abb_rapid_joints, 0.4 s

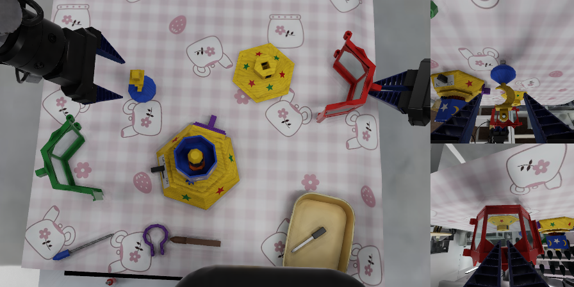R joints -44 -47 8 -41 -101 84 -6, 462 -270 92, 23 73 -65, -95 30 0, 11. L joints -69 57 -64 -52 122 73 -1, 469 205 101, 0 -52 -86, 100 0 0, 67. Camera 162 15 968, 21 1 -98, 3 -100 0
T_ROB_R: MoveAbsJ [-43.5,-47.4,7.9,-40.9,-101.1,84.5,-6.4], vmax, fine, tool0;
T_ROB_R: g_MoveTo 10.9;
T_ROB_L: MoveAbsJ [-69.0,56.7,-64.5,-51.6,121.8,72.5,-1.0], vmax, fine, tool0;
T_ROB_L: g_MoveTo 67.5;

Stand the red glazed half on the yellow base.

T_ROB_R: MoveAbsJ [-38.1,-48.7,8.5,-60.7,-101.4,85.1,3.1], vmax, fine, tool0;
T_ROB_R: g_MoveTo 0.0;
T_ROB_L: MoveAbsJ [-73.5,62.3,-63.6,-58.7,122.5,75.6,-8.2], vmax, fine, tool0;
T_ROB_L: g_MoveTo 68.8;
